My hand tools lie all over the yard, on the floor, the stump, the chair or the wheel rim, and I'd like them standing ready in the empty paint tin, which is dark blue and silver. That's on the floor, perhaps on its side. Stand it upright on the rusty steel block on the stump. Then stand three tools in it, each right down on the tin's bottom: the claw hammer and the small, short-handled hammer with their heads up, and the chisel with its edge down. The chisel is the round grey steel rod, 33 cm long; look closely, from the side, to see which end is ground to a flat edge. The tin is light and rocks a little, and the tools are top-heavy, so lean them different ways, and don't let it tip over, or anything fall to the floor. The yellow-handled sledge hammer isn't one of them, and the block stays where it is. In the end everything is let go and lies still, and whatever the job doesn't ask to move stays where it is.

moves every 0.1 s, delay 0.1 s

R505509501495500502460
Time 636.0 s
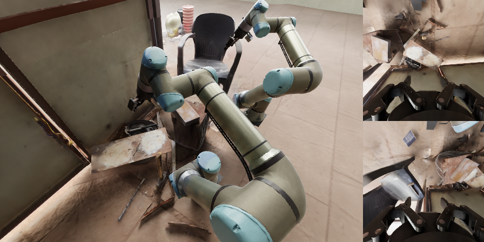C548 R582622539464588532436502423087 L451625388464589528435498424088

R510519502491500503460
R520537505481499506461
R526548507476499508477
R533558509470499510491
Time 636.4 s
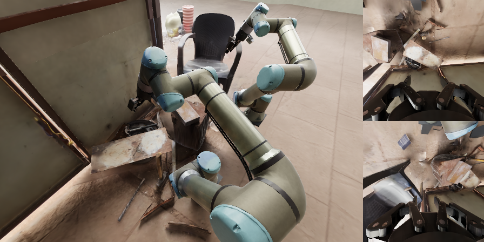C548 R589634541458590514437482424045 L451625388464589528435498424088

R535561508469499510500
R536563508467499511500
R536562509468499511500
R535562509469499510500
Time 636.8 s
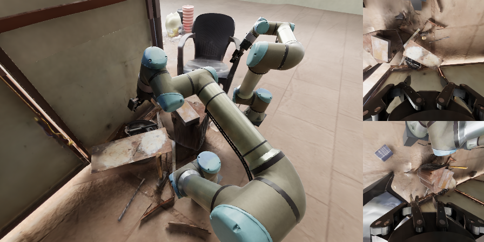C548 R602656544446581478443445439045 L451625388464589528435498424088

R535562509470498509500
R534563510472498509500
R534563512474497509500
R533564513476497508500
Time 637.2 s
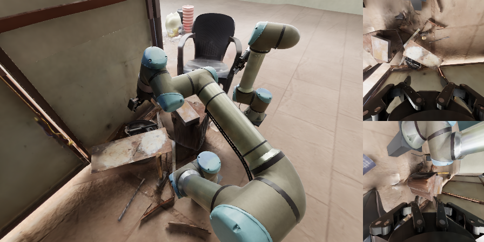C548 R614680547439561450452421462045 L451625388464589528435498424088

R533563513478496507500
R532564514480496506500
R532564515482496505500
R531565516484496505500
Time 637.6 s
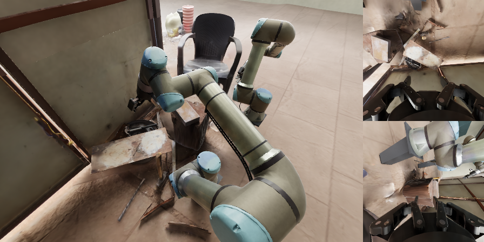C548 R626703552438540433461410483045 L451625388464589528435498424088

R531565516485495504500
R529566517488494504500
R529566517489494503500
R528566518492494503500
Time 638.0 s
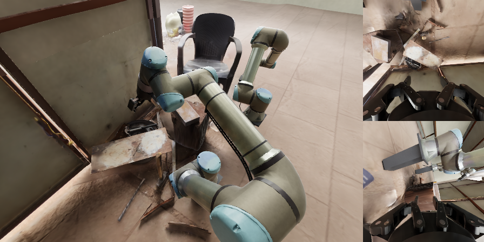C548 R637727559441525423466406495045 L451625388464589528435498424088

R527566518493494503500
R526567518495493503500
R526567518495493502500
R526567518496492502500
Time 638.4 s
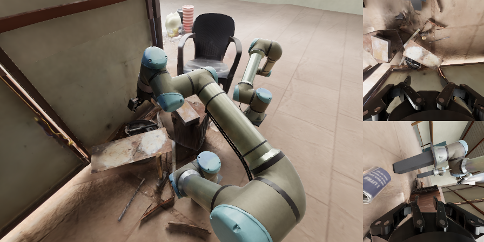C548 R647752565447517417470405500045 L451625388464589528435498424088

R526567519496493502500
R526567519496493503500
R526567519496493502500
R525567516496493502500
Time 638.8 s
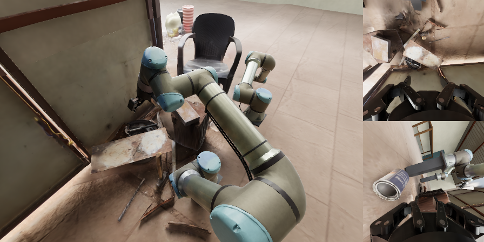C548 R657776573455512412472404501045 L451625388464589528435498424088

R524567514496493502500
R512556493496494502500
R501544474497495502500
R492523466498497501500
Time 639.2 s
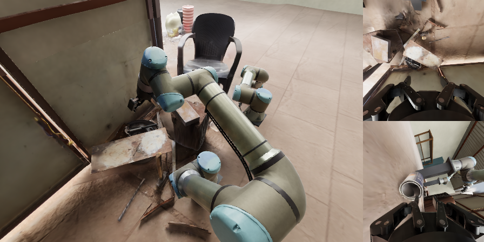C548 R662797572462507408474404504045 L451625388464589528435498424088

R491511473
R494501485
R498500496
hold
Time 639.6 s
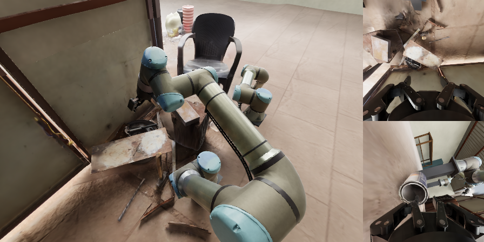C548 R660800565463506407474403504045 L451625388464589528435498424088

hold
hold
hold
R498498492
R496496485500501500500
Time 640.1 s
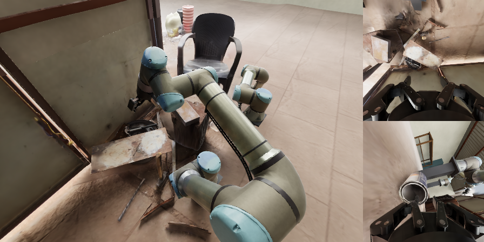C548 R660800564463506407474403504045 L451625388464589528435498424088

R494496478
R493497477499501500500
R492499479
R494499483
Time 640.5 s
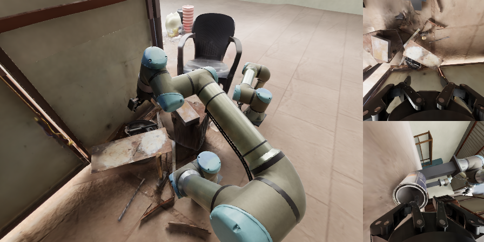C548 R657799556462504408475403506045 L451625388464589528435498424088

R496500488
R497500490
R498500495501500500460
R500499499501500500460
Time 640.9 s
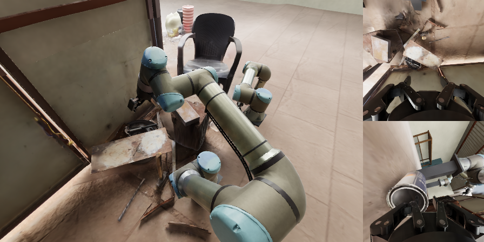C548 R655799552462504408475403506043 L451625388464589528435498424088

R501499502501500500460
R501500501500500499472
R501500501500500499484
R501500501500500500484
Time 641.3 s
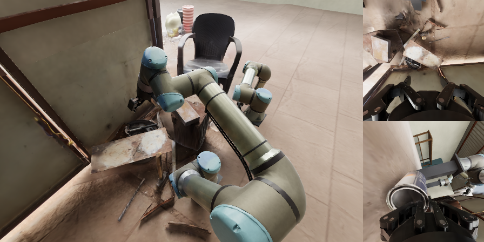C548 R655799552462505408474404505016 L451625388464589528435498424088

R500500501500500500484
hold
hold
hold
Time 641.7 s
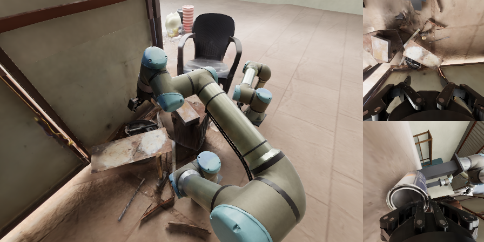C548 R656799552462505408474404505016 L451625388464589528435498424088

hold
R500489500
R500479499
R495460497503501499490
R491451495505502497490
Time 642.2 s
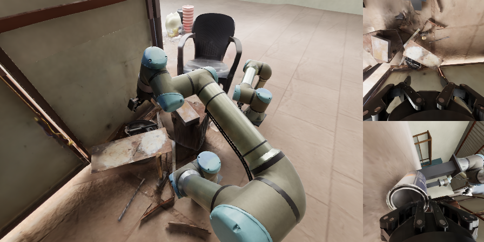C548 R655792551462505408474404505016 L451625388464589528435498424088

R479443488510504494490
R471444483513505491490
R465442479516506490490
R465443479517506489490
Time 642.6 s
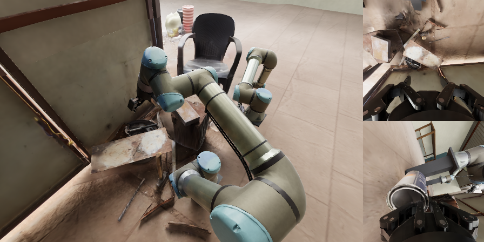C548 R645771545458523412465407493016 L451625388464589528435498424088

R464443478517507490490
R464443478517507489490
R464443478517507490490
R464443478517506489490
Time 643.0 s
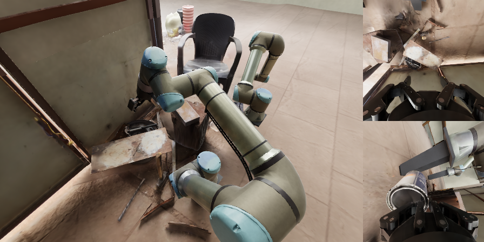C548 R632750537455546423451416477016 L451625388464589528435498424088

R463444478517506490490
R462444478517506490490
R460447477516505491490
R459448476516504491490
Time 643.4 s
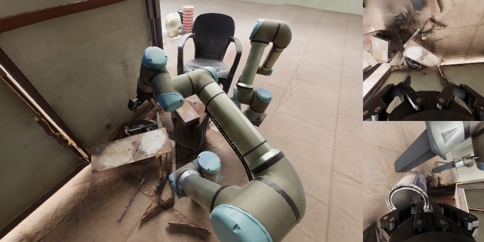C548 R618729528457567439439429465016 L451625388464589528435498424088

R457450475516503492490
R455451474516502493490
R452455472516501495490
R451457471516500495490
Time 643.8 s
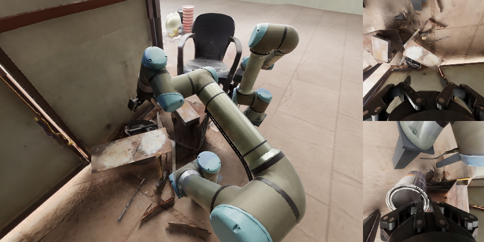C548 R601712518463581455432443453016 L451625388464589528435498424088

R449460470515498496490
R447461470515497497490
R445465469514496498490
R444466470514496499490
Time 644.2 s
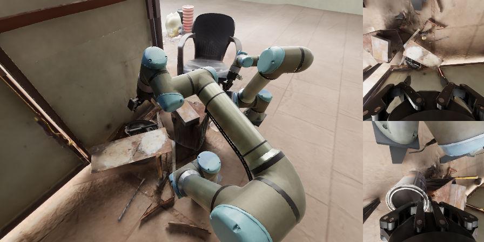C548 R582697507468590470432456441016 L451625388464589528435498424088

R443469469513494499490
R442471468513493500490
R441474468513492500490
R440476467513491501490
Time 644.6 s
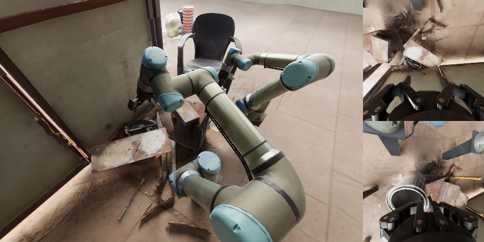C548 R560687495470594483437467429016 L451625388464589528435498424088

R439476467512491501490
R439476467512491501490
R439476467512491501490
R439477467512491501490
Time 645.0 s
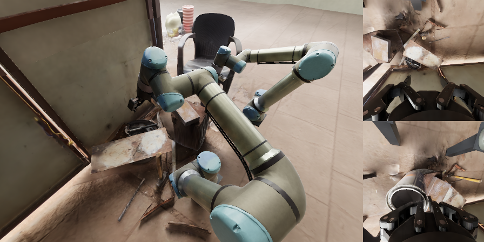C548 R538678483471596494446479418016 L451625388464589528435498424088

R439477467512491501490
R439477467512491501490
R440478467512491501490
R440480468512491502490
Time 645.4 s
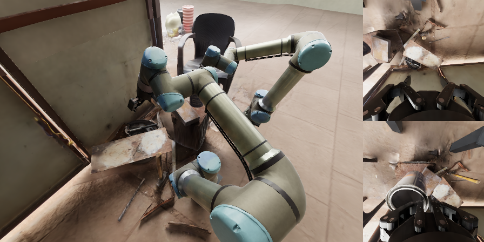C548 R516670470470595506457492410016 L451625388464589528435498424088

R452501475509493501490
R464521481507495501490
R483531491503498500490
R492526496
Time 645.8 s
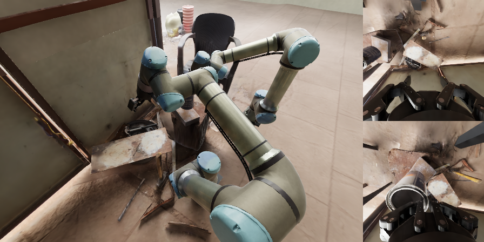C548 R501674463468594512464500407016 L451625388464589528435498424088

R500515500
R499507500
hold
hold
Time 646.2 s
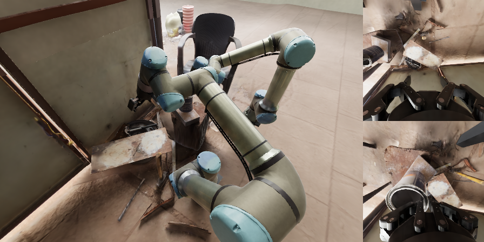C548 R501678463468594512464500407016 L451625388464589528435498424088

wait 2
R500507500
R500514500
R501517500
R500513500
R500507500
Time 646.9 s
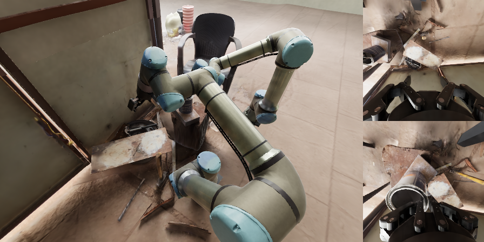C548 R501683463468594512463500407016 L451625388464589528435498424088

R500503500
R500501500500500500530
R500500500500500500530
R500500500500500500530
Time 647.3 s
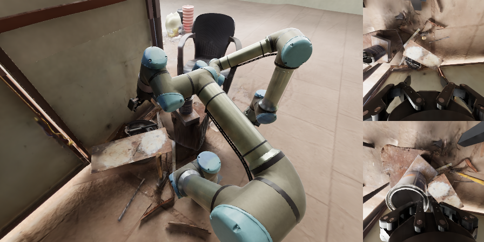C548 R501684463468594512463500407026 L451625388464589528435498424088

R500500500500500500519
R500500500500500500508
hold
hold
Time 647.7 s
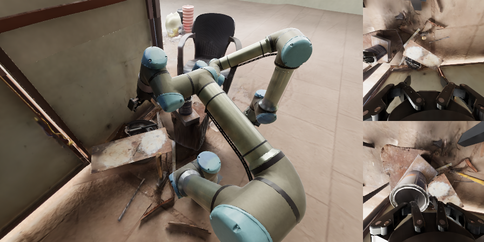C548 R501684463468594512463500407045 L451625388464589528435498424088

R503490499
R506480498
R512462497500501501500
R515453498500502501500
R522460518497515502514
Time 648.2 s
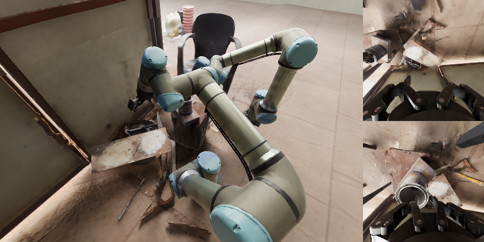C548 R505673462468594513462500407045 L451625388464589528435498424088

R526475539494527502514
R530494559491537503512
R529502563490539504500
R529508566489541504500
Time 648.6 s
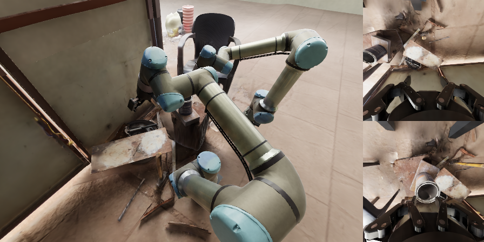C548 R515668480471594516429490430059 L451625388464589528435498424088

R528507566490542504500
R529507566490542503500
R529507566490542504500
R529508566490541504500
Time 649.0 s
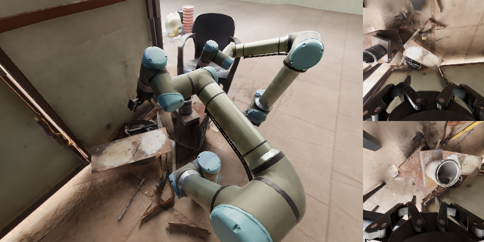C548 R526670504475595518405479478059 L451625388464589528435498424088

R529508566490541504500
R529508566489541504500
R528508566489542504500
R528507566490542504500
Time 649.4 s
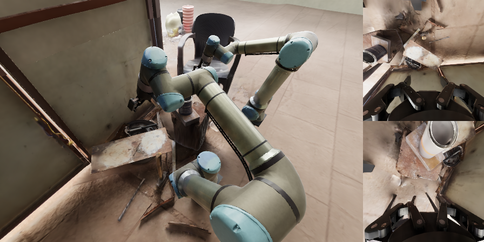C548 R536673528480596517409475533059 L451625388464589528435498424088

R528507566490541503500
R529508566490541504500
R528508566489541504500
R528508566490542504500
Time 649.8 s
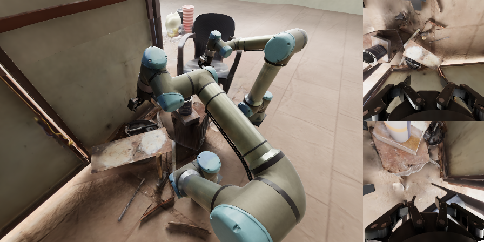C548 R547676553483598514440479577059 L451625388464589528435498424088

R528507566489542503500
R529508565490541503500
R529508566490541504500
R527512564490540504500
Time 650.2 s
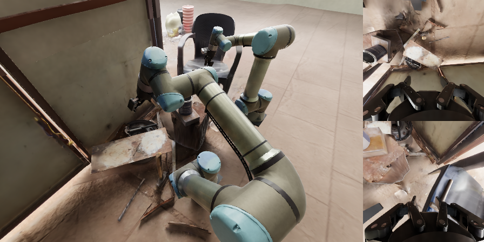C548 R558679577486598509489489599059 L451625388464589528435498424088

R525515562490539504500
R515529546493529502500
R508541533495520502500
R499540515498508501500
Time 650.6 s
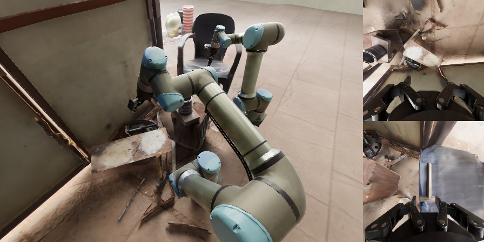C548 R564688595485599506529499596059 L451625388464589528435498424088

R498531508499503501500
R497515501
R500507500
hold
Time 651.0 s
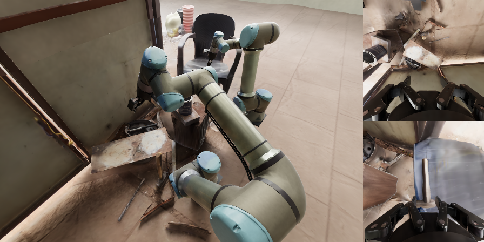C548 R564696597484599505532500595059 L451625388464589528435498424088

hold
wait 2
R499508504500498500500
R499518508500496500500
R498525508500496500500
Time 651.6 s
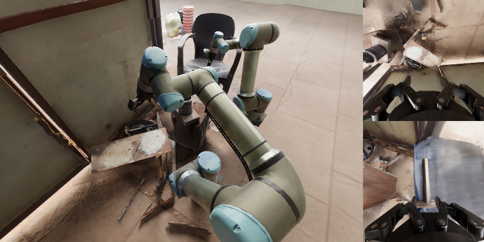C548 R563699598484599505529500596059 L451625388464589528435498424088

R497525505
R497520501
R497516500
R499508500500500500460
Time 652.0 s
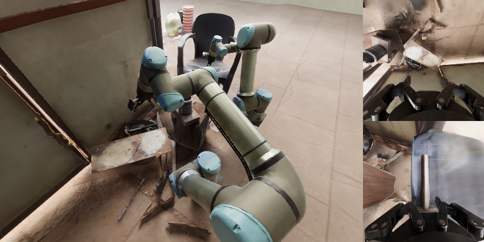C548 R563706600484599505528500596059 L451625388464589528435498424088

R499505500500500500460
R500501499499500500460
R500501500499500500460
R500501500499500500470
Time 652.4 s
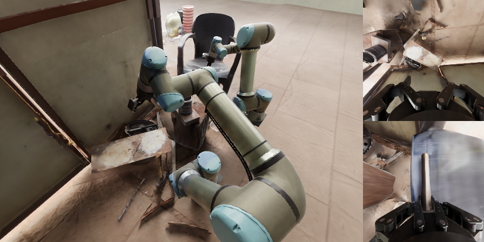C548 R562707599484599504528500596030 L451625388464589528435498424088

R500501501500500500469
R500501500500500500469
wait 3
R500490499
R500480499
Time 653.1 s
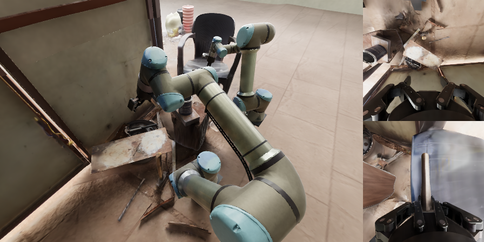C548 R562707599484599504528500596030 L451625388464589528435498424088

R497462490499500498490
R493451481498501495490
R486452461496502491490
R482460448494502488490
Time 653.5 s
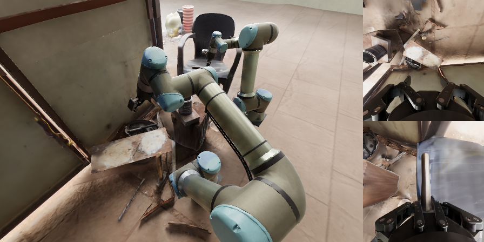C548 R560692593490599501529502596030 L451625388464589528435498424088

R480466437493502486490
R480465438493503485490
R480465437493503485490
R479465437492503485490
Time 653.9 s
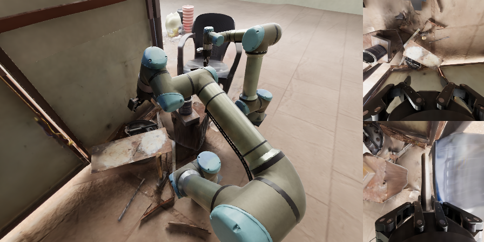C548 R553680569509599491533506594030 L451625388464589528435498424088

R480466437492502485490
R480466437493503485490
R480467437493503485490
R479467437492503485490
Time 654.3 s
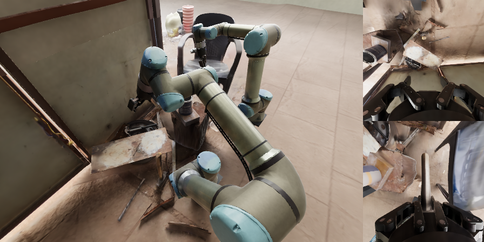C548 R546668546527594481538508592030 L451625388464589528435498424088

R479467437492502485490
R480467436492502486490
R480467436492503486490
R480467436492503485490
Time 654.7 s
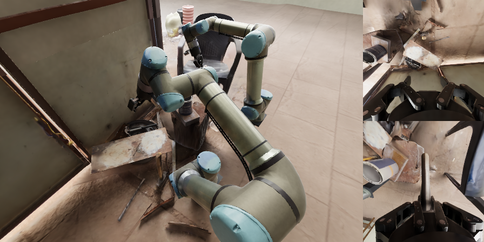C548 R538656522543585470542511590030 L451625388464589528435498424088

R479467436492503485490
R479467436492503485490
R479467436492503485490
R480468436492503485490
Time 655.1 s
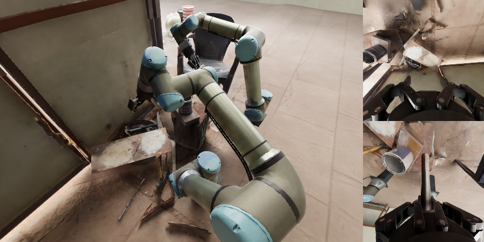C548 R530644499557571459548511587030 L451625388464589528435498424088

R480467436492502485490
R480467436492503485490
R481481443493502487490
R483496449494502489490
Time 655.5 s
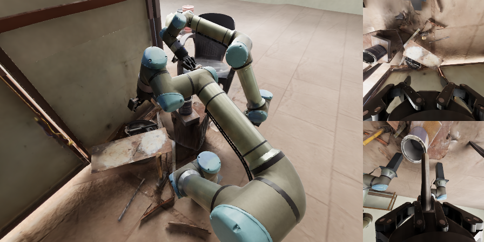C548 R522633476567555451553510584030 L451625388464589528435498424088

R489513470497501493490
R494519486499501497490
R499514498
R501504498
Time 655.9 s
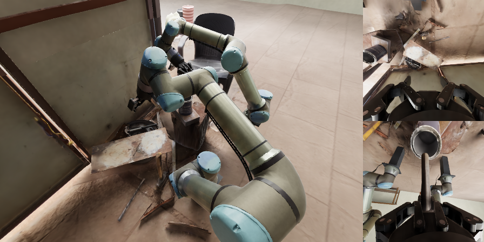C548 R519639469570550449554509583030 L451625388464589528435498424088

R501497499
R501497499
R501498499
R501498499
R501498499
